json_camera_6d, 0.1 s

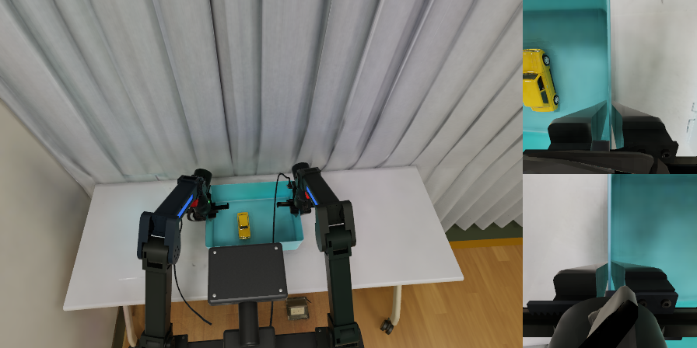R 132 154 1154, -10 61 79, -99 0 -13, 3. L -192 169 1136, 10 57 82, -99 11 4, 3. Camera 1134, 0 -56 -83
{"right": {"position": [0.132, 0.154, 1.154], "rotation": [0.080, 0.794, -0.603, -0.992, 0.004, -0.126], "gripper": 0.003}, "left": {"position": [-0.192, 0.169, 1.136], "rotation": [0.069, 0.815, -0.576, -0.993, 0.112, 0.040], "gripper": 0.003}}

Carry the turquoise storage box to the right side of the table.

{"right": {"position": [0.166, 0.147, 1.146], "rotation": [0.080, 0.810, -0.581, -0.991, 0.001, -0.135], "gripper": 0.000}, "left": {"position": [-0.156, 0.166, 1.131], "rotation": [0.069, 0.811, -0.580, -0.993, 0.113, 0.041], "gripper": 0.000}}
